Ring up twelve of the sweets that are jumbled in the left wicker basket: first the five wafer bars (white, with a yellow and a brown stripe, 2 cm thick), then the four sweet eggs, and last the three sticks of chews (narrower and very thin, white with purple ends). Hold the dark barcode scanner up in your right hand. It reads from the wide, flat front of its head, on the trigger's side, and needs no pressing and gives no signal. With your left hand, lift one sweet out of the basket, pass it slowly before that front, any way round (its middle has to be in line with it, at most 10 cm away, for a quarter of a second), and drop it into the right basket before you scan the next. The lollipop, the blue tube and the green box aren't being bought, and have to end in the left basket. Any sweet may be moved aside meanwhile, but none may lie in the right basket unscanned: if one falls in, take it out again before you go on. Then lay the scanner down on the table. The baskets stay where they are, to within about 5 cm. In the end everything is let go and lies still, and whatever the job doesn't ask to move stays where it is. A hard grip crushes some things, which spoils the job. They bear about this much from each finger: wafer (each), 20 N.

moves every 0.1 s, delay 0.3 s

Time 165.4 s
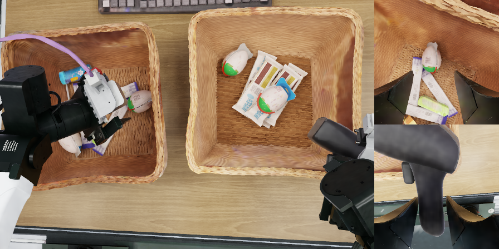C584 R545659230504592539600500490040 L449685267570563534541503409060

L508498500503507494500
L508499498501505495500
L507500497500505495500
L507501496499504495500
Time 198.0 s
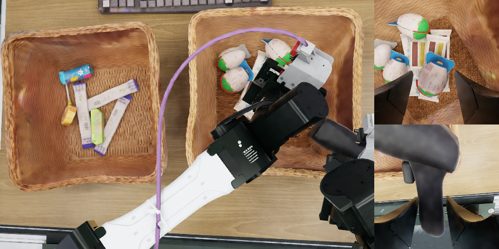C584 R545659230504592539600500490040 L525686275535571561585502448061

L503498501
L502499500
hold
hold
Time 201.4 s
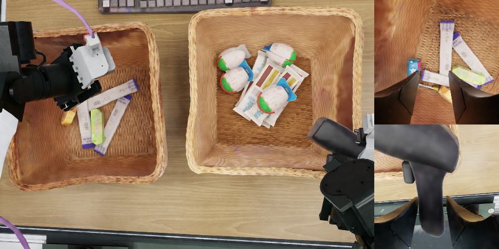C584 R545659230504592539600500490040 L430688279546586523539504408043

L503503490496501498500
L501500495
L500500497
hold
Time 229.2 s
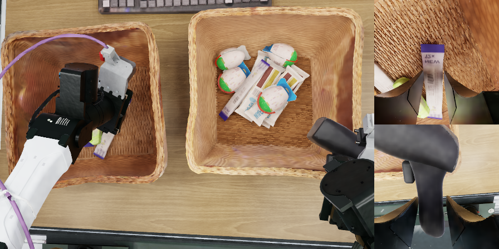C584 R545659230504592539600500490040 L437705265524587543590496457029

L505460526531502489500
L504466523523502492500
L503469519518501495500
L502472515513501496500
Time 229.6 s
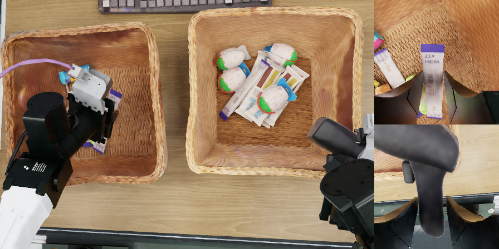C584 R545659230504592539600500490040 L437698268533570563590496456029

L501475512511500497500
L500478509509500498500
L499479508509500499500
L499481507508500499500
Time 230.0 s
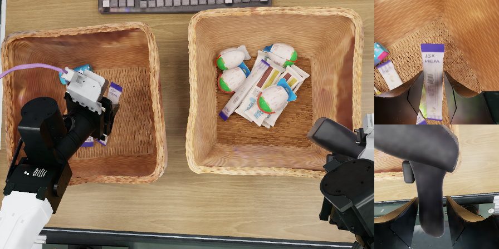C584 R545659230504592539600500490040 L438695271537564568589496455029

L499487505505500499500
L499496502
hold
L500503499
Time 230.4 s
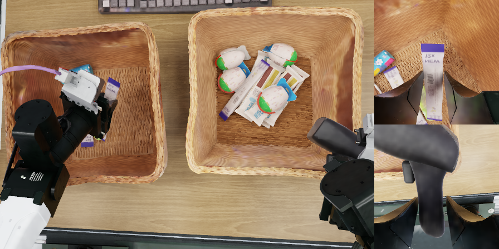C584 R545659230504592539600500490040 L438690273538558573589499455029

L500503499
L500503499
L500503499
L500503499
L500503499
L500503499
L500502499
L500502499
L500502499
L500502500
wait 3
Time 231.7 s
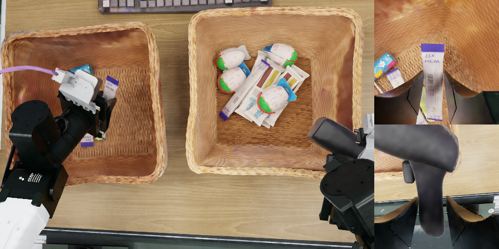C584 R545659230504592539600500490040 L438690273538557573589498455029

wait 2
L504490500
L509480499
L520456499500501501500
L530430502502502502500
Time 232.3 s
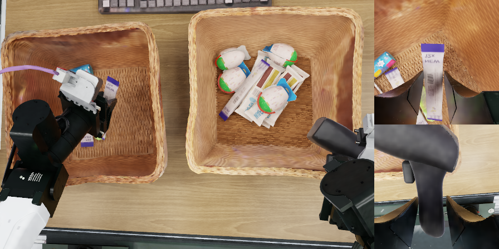C584 R545659230504592539600500490040 L438691272538558572589498455029

L542412503503502502500
L545410498502501502500
L550426490497500503500
L552440486494499504500
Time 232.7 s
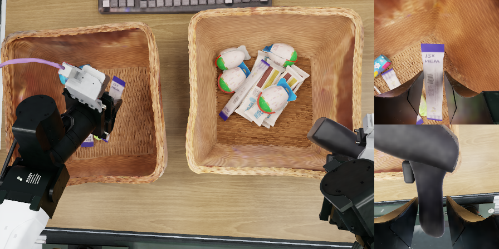C584 R545659230504592539600500490040 L449672274541558571587499451029

L559455486493497505500
L563466488492496505500
L568479488494495505500
L570484490497494503500
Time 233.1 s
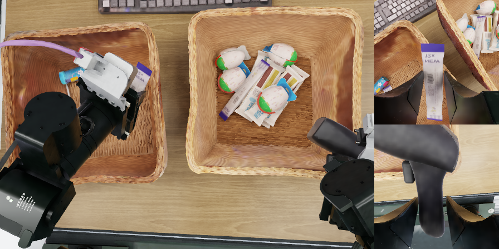C584 R545659230504592539600500490040 L468651272545557569584499446029

L572489492500493502500
L574489495502493501500
L570490500504492500500
L566491502504492499500
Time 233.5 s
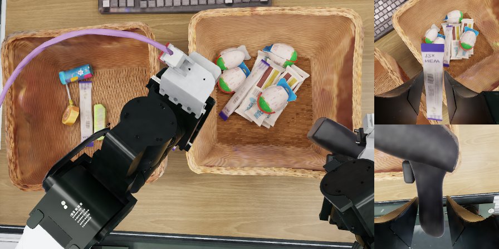C584 R545659230504592539600500490040 L494646266545562564582499443029

L545499507504492499500
L529505512504493499500
L510507514503494500500
L504503517504495499500
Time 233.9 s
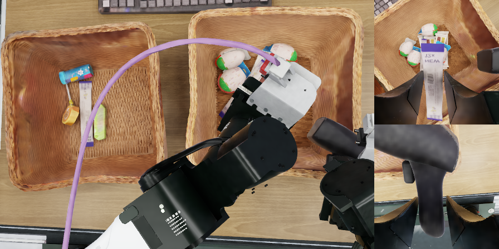C584 R545659230504592539600500490040 L521648264544562565583500444029

L504498517505496497500
L504496519506496496500
L504498519505496496500
L505504519505496497500
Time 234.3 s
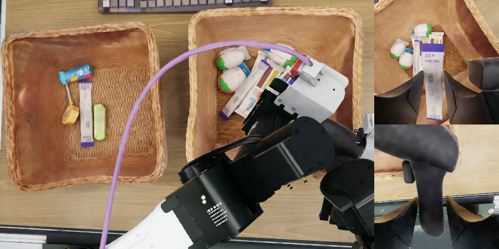C584 R545659230504592539600500490040 L523653265542564564583501445029

L505510518504497499500
L505512518503497499500
L506518521503498500500
L507523524503498500500
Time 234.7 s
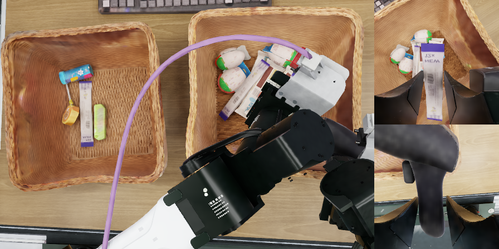C584 R545659230504592539600500490040 L524654268543562566584500446029

L510542528500498501500
L511559529497499503500
L510565526494500504500
L506565520493500504500
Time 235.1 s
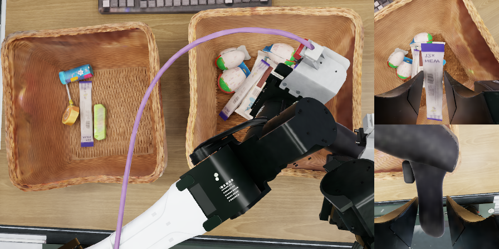C584 R545659230504592539600500490040 L527662273541563566585500448029

L504546514495500503500
L504526510
L504508508501500498517
L504501507502500498517
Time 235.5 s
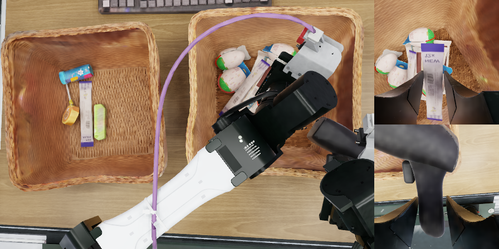C584 R545659230504592539600500490040 L527682278536571560585501448029

L502501506502500499514
L500502506
L500502506
L500501506
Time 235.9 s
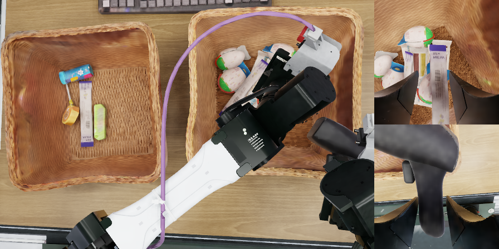C584 R545659230504592539600500490040 L528684278537571560585500447045

L500502505
L499503504
L498502502
L498502501
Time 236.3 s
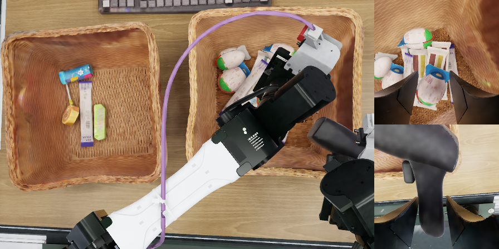C584 R545659230504592539600500490040 L529684279538570561585500448045

L498501500
hold
hold
hold
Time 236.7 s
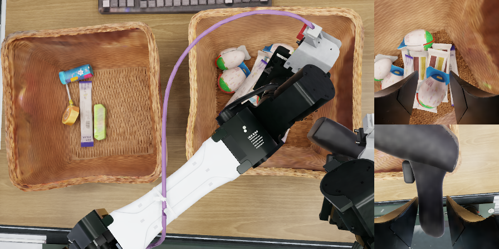C584 R545659230504592539600500490040 L529684280538570561585500448045

L491494499500498501500
L483488498499497501500
L464473496498494502500
L447454495497492501500
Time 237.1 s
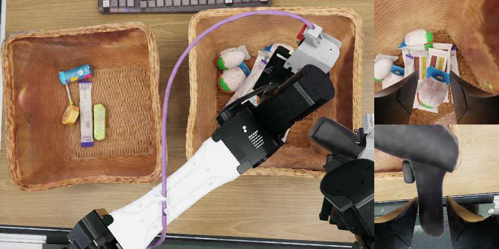C584 R545659230504592539600500490040 L529685280537570561585501448045

L430435492497489501500
L422422491498487499500
L417428488497487499500
L414445483494487500500
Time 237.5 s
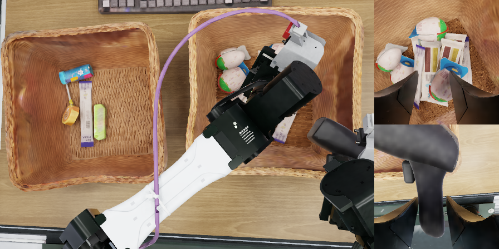C584 R545659230504592539600500490040 L514679281529574560589503454045

L410469480491487502500
L409484477490488502500
L410496476490489500500
L413498477491490499500
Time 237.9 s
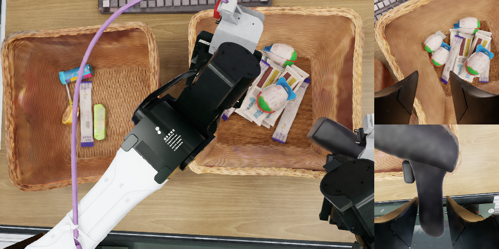C584 R545659230504592539600500490040 L492662282521574564594502466045

L418505479493491497500
L423511482495492497500
L428523483496493497500
L434528488498494497500
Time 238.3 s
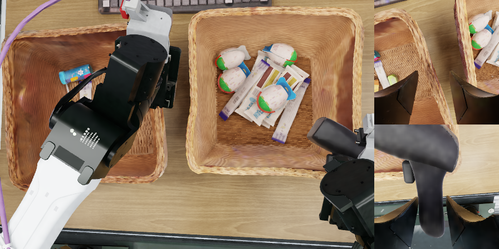C584 R545659230504592539600500490040 L461664279509580560598502482045

L440531493500495497500
L444531496501495497500
L455525500503497497500
L463519502505498497500
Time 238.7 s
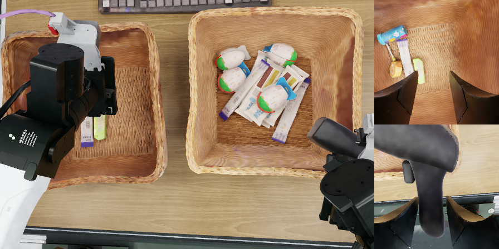C584 R545659230504592539600500490040 L434677274500585553600503496045

L477509505506500497500
L487503506506501497500
L497495507506503497500
L503492506505503497500
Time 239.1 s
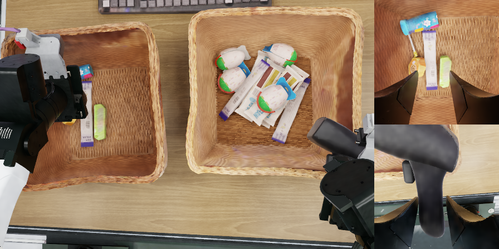C584 R545659230504592539600500490040 L418689272495587550600503504045

L506492503504503497500
L506492502503502497500
L506493501502502497500
L506493500502502497500
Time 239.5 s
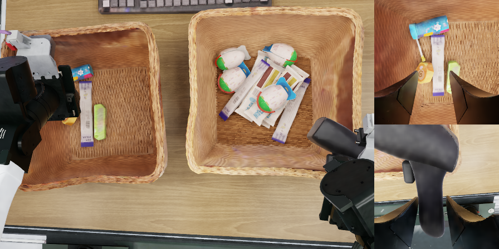C584 R545659230504592539600500490040 L416689273496585553600503503045

L505493500502502498500
L503493500
L502494500
L501497500
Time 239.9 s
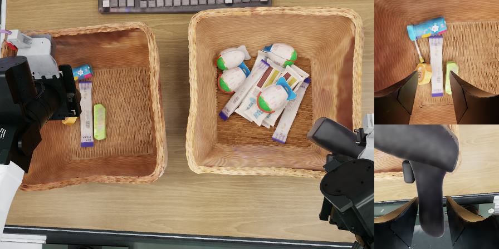C584 R545659230504592539600500490040 L417689274498585553600501502045

hold
hold
hold
L499512501500499500500
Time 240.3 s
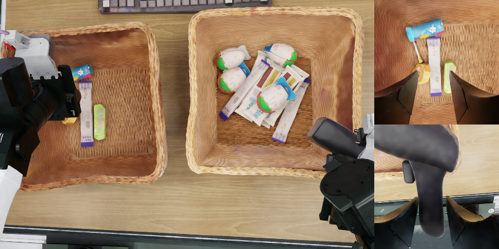C584 R545659230504592539600500490040 L417687274499584555600500501045

L499523502500498500500
L498541504501496500500
L497554506501495500500
L497551509502495500500
L497541511503495500500
L497520512505495500500
L497507512505496500500
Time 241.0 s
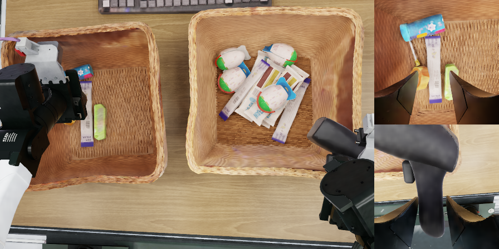C584 R545659230504592539600500490040 L417700272499585553600500502045

L497504509503496500500
L497506505501497501500
L497507502500497501500
L497507502500497501500
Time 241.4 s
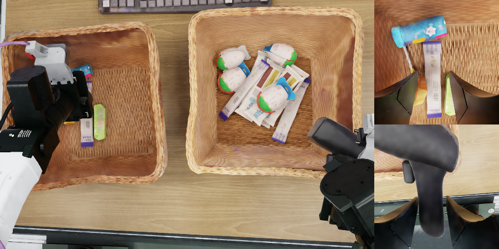C584 R545659230504592539600500490040 L417704275499583556600499503045

L498507500499497500500
L499506499
L500504498
L500502498
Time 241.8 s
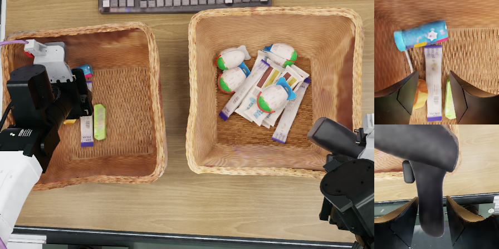C584 R545659230504592539600500490040 L417705276497582557600499505045

hold
hold
hold
hold
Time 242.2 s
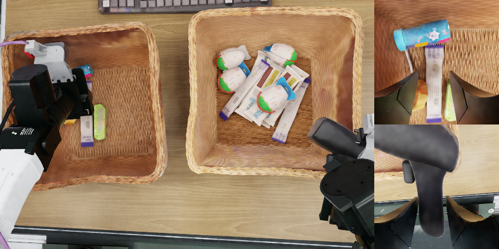C584 R545659230504592539600500490040 L416706275497583556600499507045

L500503500
L500505500
L500506501
L500508501
L500509502
L500507502
L500508502
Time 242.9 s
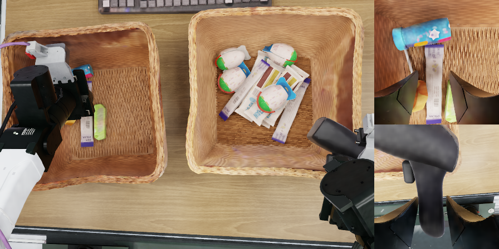C584 R545659230504592539600500490040 L416707275497583556600499507045

L499507502
L500506502
L499507502500501500500
L499507503
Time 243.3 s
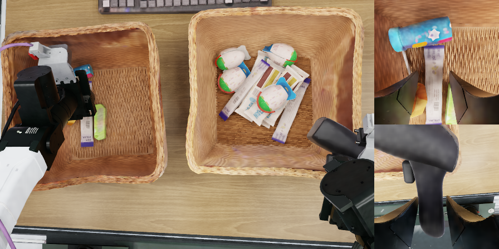C584 R545659230504592539600500490040 L416710275497583556600499507045

L499507502
L499505501
L499503500
L500503500
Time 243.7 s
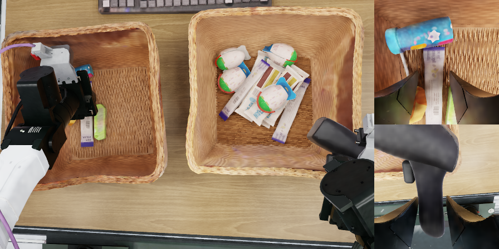C584 R545659230504592539600500490040 L416712275497583556600499507045

L500503499
L499502499
L499503499
L499503499
